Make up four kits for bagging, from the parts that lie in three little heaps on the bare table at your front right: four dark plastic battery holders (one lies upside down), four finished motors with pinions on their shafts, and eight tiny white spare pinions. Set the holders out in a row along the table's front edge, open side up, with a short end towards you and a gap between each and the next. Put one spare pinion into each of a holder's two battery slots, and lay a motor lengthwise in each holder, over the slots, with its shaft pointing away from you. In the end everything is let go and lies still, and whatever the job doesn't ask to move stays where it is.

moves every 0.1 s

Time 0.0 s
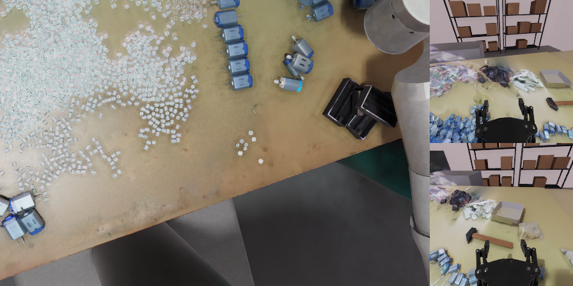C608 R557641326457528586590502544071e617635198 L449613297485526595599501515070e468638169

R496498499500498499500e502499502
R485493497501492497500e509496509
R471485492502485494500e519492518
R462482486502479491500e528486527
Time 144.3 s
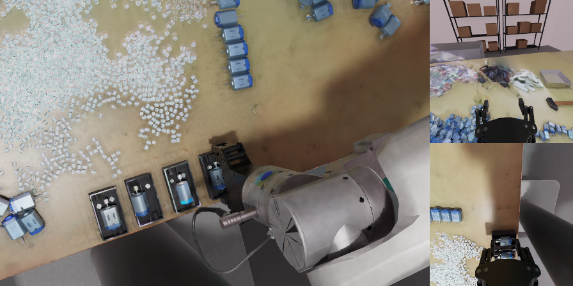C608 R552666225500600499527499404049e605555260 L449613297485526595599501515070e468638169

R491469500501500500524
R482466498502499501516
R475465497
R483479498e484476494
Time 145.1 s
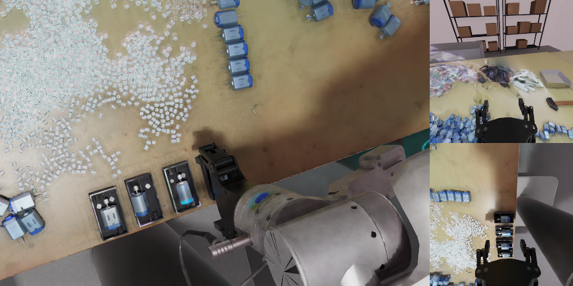C608 R545653223499600500527501404069e599542258 L449613297485526595599501515070e468638169

hold
hold
hold
hold
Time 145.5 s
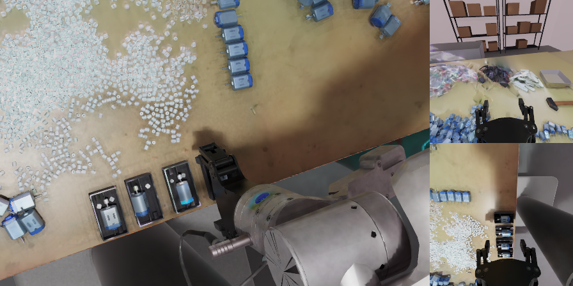C608 R545653223499600500527501404069e599542258 L449613297485526595599501515070e468638169

hold
hold
hold
hold
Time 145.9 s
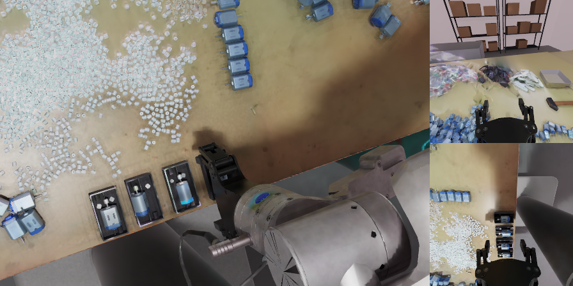C608 R545653223499600501527501404069e599542258 L449613297485526595599501515070e468638169

hold
hold
hold
hold
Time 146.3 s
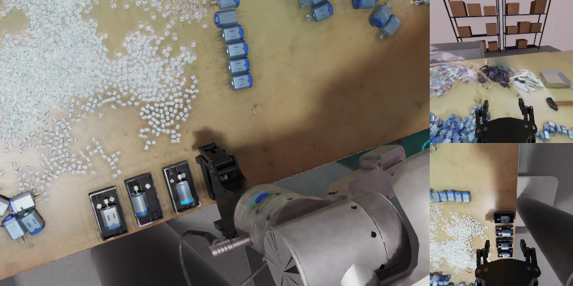C608 R545653223499600501527501404069e599542258 L449613297485526595599501515070e468638169

done
